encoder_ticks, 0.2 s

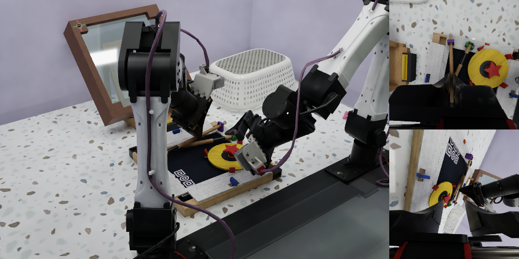R joints 88 80 38 -6 39 -54, 147 -6 101, 65 48 -59, 48 34 81, 59. L joints -39 103 66 -17 27 34, 296 -3 61, 12 -68 -73, -99 -17 0, 9. Camera -515 570 654, 71 -49 -51, -57 -82 0
3047,2961,2480,1979,2495,1430,59,1608,3225,2795,1853,2357,2436,9

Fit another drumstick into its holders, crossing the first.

3047,2961,2480,1979,2495,1430,60,1615,3202,2773,1848,2359,2436,0
